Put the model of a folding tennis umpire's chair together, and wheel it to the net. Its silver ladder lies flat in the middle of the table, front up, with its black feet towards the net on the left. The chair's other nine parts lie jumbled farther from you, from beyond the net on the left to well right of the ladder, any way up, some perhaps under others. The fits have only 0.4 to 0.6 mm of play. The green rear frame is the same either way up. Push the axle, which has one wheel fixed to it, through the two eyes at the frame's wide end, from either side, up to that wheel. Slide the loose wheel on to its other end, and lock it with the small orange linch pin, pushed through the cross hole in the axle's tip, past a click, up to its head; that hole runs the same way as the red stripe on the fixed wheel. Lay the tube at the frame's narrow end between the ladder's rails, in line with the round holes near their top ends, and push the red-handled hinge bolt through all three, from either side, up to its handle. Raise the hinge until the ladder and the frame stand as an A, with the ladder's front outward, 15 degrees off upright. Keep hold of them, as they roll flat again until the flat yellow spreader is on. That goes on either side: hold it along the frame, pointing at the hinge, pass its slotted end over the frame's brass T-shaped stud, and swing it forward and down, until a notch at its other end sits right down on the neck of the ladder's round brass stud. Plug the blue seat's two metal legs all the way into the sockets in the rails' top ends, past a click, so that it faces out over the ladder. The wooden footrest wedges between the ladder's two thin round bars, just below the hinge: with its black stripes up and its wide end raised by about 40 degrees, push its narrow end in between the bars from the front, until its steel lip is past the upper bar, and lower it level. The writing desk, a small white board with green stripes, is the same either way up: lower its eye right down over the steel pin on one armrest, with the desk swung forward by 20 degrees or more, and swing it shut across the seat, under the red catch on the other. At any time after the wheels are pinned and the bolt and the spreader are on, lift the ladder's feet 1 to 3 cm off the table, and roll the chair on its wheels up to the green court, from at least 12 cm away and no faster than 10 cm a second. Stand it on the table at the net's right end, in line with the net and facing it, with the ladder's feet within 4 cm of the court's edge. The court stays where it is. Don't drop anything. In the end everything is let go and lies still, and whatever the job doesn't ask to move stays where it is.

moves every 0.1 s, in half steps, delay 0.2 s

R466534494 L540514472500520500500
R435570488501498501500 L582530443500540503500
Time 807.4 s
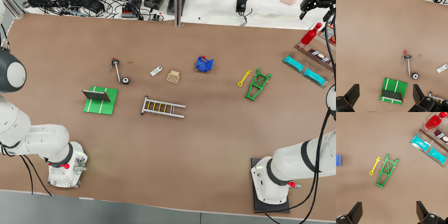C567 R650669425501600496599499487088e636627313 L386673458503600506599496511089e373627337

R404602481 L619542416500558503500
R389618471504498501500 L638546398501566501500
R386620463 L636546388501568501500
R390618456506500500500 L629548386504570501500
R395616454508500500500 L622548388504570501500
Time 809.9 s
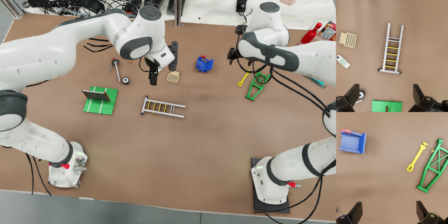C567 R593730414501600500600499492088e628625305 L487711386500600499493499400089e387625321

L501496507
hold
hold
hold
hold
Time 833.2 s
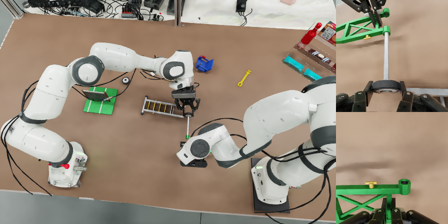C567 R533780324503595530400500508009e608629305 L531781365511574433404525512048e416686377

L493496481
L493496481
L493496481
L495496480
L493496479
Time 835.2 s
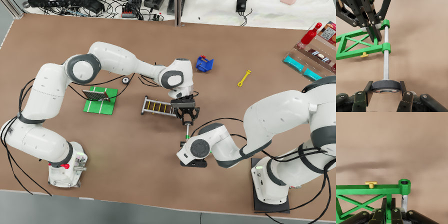C567 R533780324503595530400500508009e608629305 L530781353511574433404525512048e414681377

L496496479
L495496474
L495496472
L493496470
R500498503 L495496466
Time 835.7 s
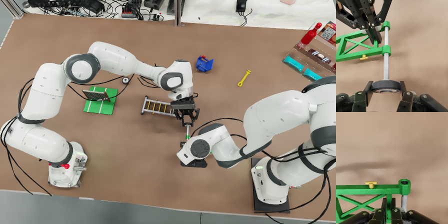C567 R533780324503595530400500508009e608629305 L530781351512574434404525511048e414680377

R500498506 L495496463
R500498506 L495496463
R501500504 L495496469
L495496472
L495496477
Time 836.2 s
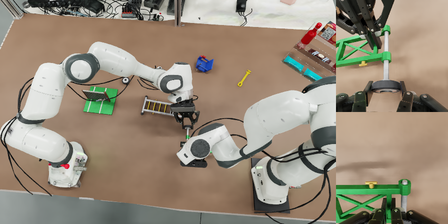C567 R533780324502595530400500508009e608629305 L530781347512574434404525511048e414680376

L496496479
L496496479
L495496480
L496496479
L495496477
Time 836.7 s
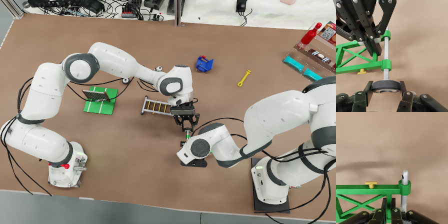C567 R533780325502595530400500508009e608629305 L529781343512573433404525511048e414679376

L495496480
L495496477
L500500500500500500490
L500500500
hold
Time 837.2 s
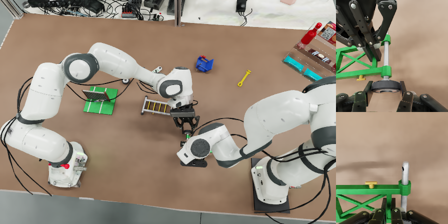C567 R533780325503595530400500508009e608629305 L529781340512573433404526511048e414678376

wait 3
L499500499
L499500496
L499500493
L499500490
L499500484
L498498480
L498498480
R499500504 L497498483
R497498506 L496498484
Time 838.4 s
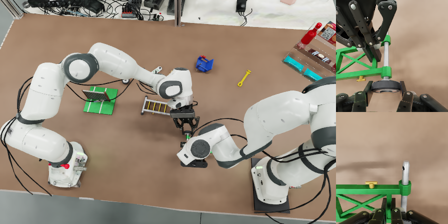C567 R533780324503595530400500507009e608629304 L529781339512573433404526511048e413678376

R497498506 L497498486
R497498506 L497498486
R499498504 L497498489
L497498491
L497498491
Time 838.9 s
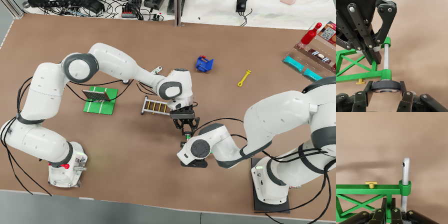C567 R534780324503595530400500508009e608629304 L529781338513573433404526511048e413677376

L497498491
L497498491
L499498493
L500498492
L500500492
L500500497499500501519
L499500501500500500519
L499500501500500500519
L503498506500500500512
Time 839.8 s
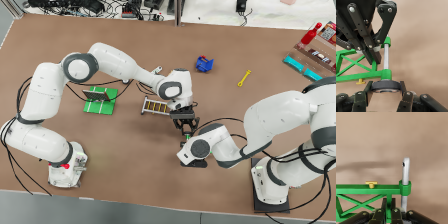C567 R533780324503595530400500508009e608629304 L529781338512573433404526511051e413677376

R497500494 L504476530
R496500493 L503456550
R496500493 L486444575504496501500
R496500493 L469438594507494504500
R496500493 L437454613513488510500
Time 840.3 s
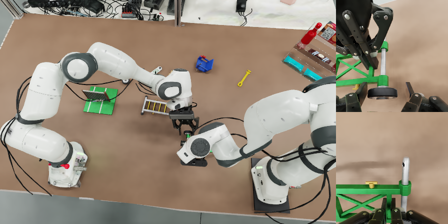C567 R534780325503595530400500509009e608629305 L527779338511574433404525511067e412675376

R497500494 L410470620518484516500
R497502500499522504491 L389484621522480520500
R496502507497548508491 L378494621526480522500
R494504511494570511491 L371498622529480522500
R493506513493580513491 L372498624532478522500
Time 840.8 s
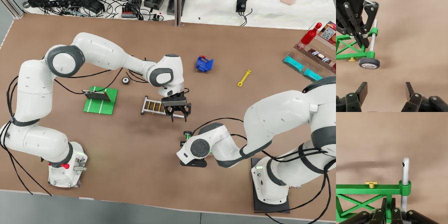C567 R533779325503595530401499512009e608629305 L515773357512579440402519505067e402666376

R490508510490586513491 L375498627534478520500
R490510507490588513491 L378498627536478518500
R489510505490588513491 L380498627536478518500
R490512504490588513491 L380498627538476516500
R489512503490588510491 L382496625537476515500
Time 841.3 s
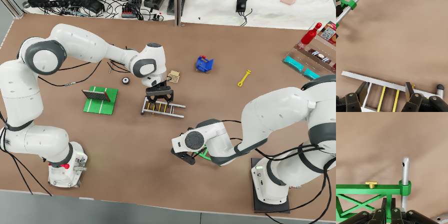C567 R532779328508596525418492557009e608630307 L492774377508588453400506494067e390653371

R489510503490590510491 L383494627537476515500
R487510501489590508491 L383492627535478513500
R486510500489590508491 L385492625537478512500
R484510498489590505491 L386492624535478511500
R484510498489590505491 L388492623535478511500
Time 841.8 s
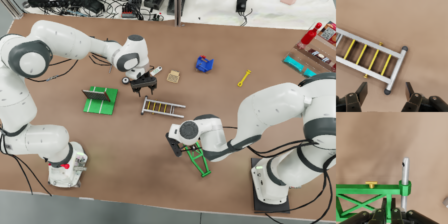C567 R529779329511598516459490591009e606631310 L469775398505595470402498479067e383643364

R483510497487588504491 L389490621535478511500
R482510495489588503491 L390490623534478509500
R482510495487590501491 L403510610532480508500
R480510494486590500491 L416530598528482506500
R479510493486590500491 L452530566520490503500
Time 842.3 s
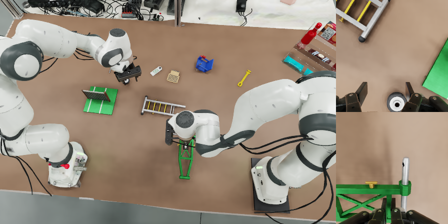C567 R526779329511599504512495599009e605633312 L446775419501599489407497463067e378638358

R477510494484590498491 L485520539511496500500
R476510493483590497491 L511510523507500499500
R475510494482590495491 L521504519506502497500
R473510492482588495491 L521504519504504499500
R470510492482588493491 L519504520504504499500
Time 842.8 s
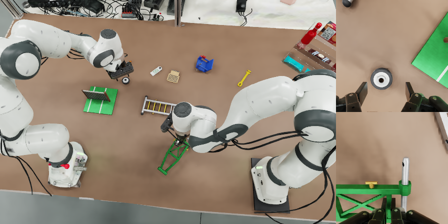C567 R522779328509599491562502579009e603634315 L435779427499600497410498456067e377637357

R470510492480588491491 L518504516
R468510492478588491491 L515504516
R466510494476588490491 L511504514
R465510495476588490491 L505504511
R470526495487576490491 L501504507
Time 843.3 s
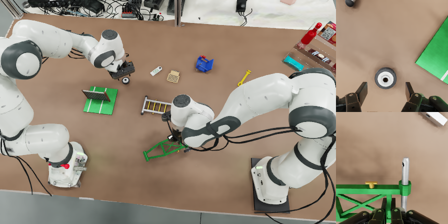C567 R516779327502597477593506536009e601636317 L437779428500600500410500457067e377638358

R475540494497562491491
R482534487523542495491
R486524483544526497491 L497498497
R496508482555514497491 L497496497
R505492482557510498491 L497496497
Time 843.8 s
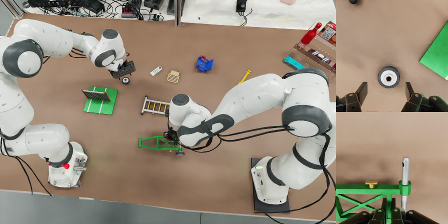C567 R511782326498597477600502499009e598638317 L438779429501600499410500457067e377639360

R513480487552508499491 L497496497
R516474496549508502491 L497496497
R517478497545506501491 L497496497
R517482497542506501491 L497496497
R518484496541506499491 L496496499
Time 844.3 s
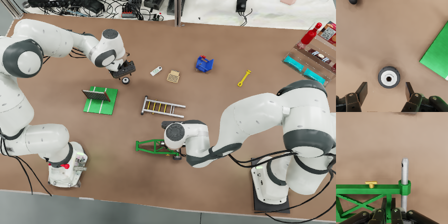C567 R508781321500599510600500497009e594636305 L438779429501600499410500457067e377639360

R516486496542506498491 L496496499
R513486496542506498491 L496496499
R507486496542504498491 L496496499
R501486496542504498491 L497496500
R500490497542504498491
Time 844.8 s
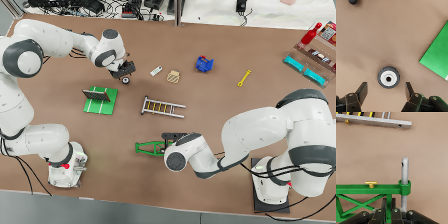C567 R508778317501593536600500497009e593635297 L438779429500600499410500457067e377639360

R497496497542504498491
R494502497542504498491
R493510496540504498491
R493516496538504496491
R494522503526504498491
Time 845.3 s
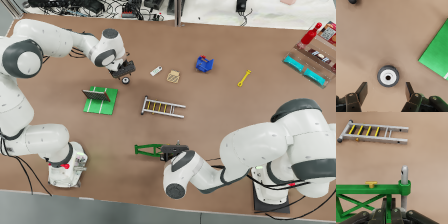C567 R508774314502581559600500497009e590636290 L437779429500600500410500457067e377639359

R497526508517502497491
R500524517510502499491
R502518523507502499491
R504514521
R505512517
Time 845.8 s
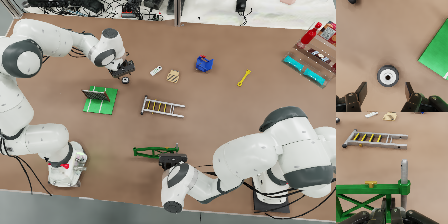C567 R507775311502573569600500497009e585640286 L437779429500600500410500457067e377639359

R505514517
R507514516
R505514514
R503510509
R501506504
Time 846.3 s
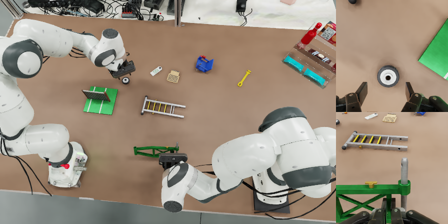C567 R507776313503572570600500496009e584640286 L437779429500600500410500457067e377639359

R503506503
R503506503
R503506503
R503506503
R503506503 L500520497
R504506501 L500536497
R503506500 L501540499
R503506500 L506546503
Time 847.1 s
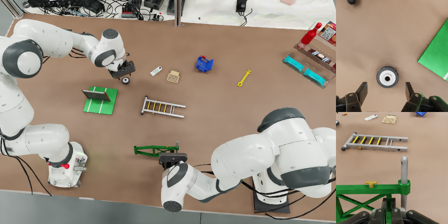C567 R507776313503571571600500496009e584641286 L437779429499600499410499457067e377639360

R503506500 L507546507
R503506500 L508544509
R503506500 L510534510
R503506500 L510530510
R503506500 L511528512
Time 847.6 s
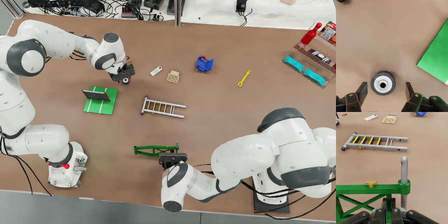C567 R507776313503571571600500496009e583641286 L436785427499600498409498458067e378641362

R503506500 L511528512
R503506500 L513526513
R503506500 L513528513
R503506500 L511528514
R503506500 L511524514
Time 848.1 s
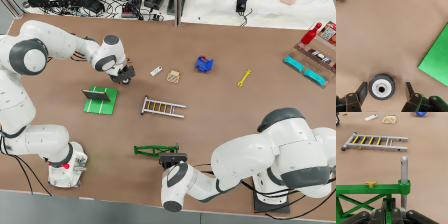C567 R507776313503571571600500496009e583641286 L436788427499600498409498459067e378642364

R503506500 L512520516
R503506500 L512516516
R503506500 L512514516
R503506500 L512512516
R503506500 L512512516
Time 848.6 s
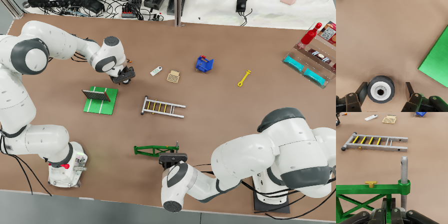C567 R507776314503571571600500496009e583641286 L436790427499600498409498459067e378643365

R503506500 L513512513
R503506500 L510510510
R503506500 L506506506
R503506500 L501502504
R503506500
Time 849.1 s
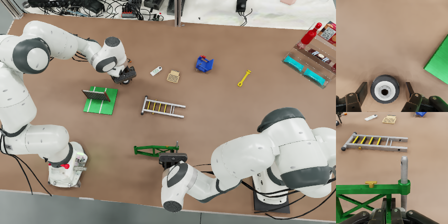C567 R507776314503571571600500496009e583641286 L437791428500600499410500457067e378644366

R503506500
R503506500 L499496499
R503506500 L499496499
R503506500 L497496497
R503506500 L497496497
R503506500 L497496497
R503506500 L497496497
R503506500 L497496497
R503506500 L497496497
R503506500 L497496497
R503506500 L497496497
R503506500 L497498497
R503506500 L497498497
R503506500 L499498496
R503506500 L499498496
R503506500 L499500496
R503506500 L499500496
R503506500
R503506500
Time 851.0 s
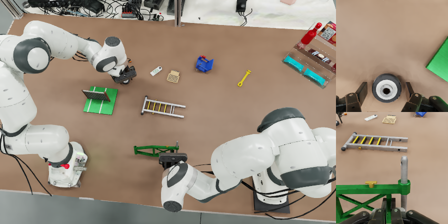C567 R507776314503571571600500496009e583641286 L437791429500600500410500457067e378645367

R503506500
R503506500
R503506500
R503506500 L500500500500502500460
R503506500 L500500500500502500460
R503506500 L500500500500502500460
R503506500 L500500500500502500460
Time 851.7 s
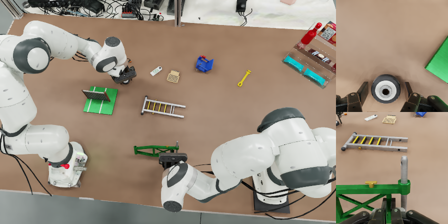C567 R507776314503571571600500496009e583641286 L437791429500600500410500457059e378645367

R503506500 L500500500500502500460
R503506500 L500500500500502500460
R503506500 L500500500500502500460
R503506500
R503506500
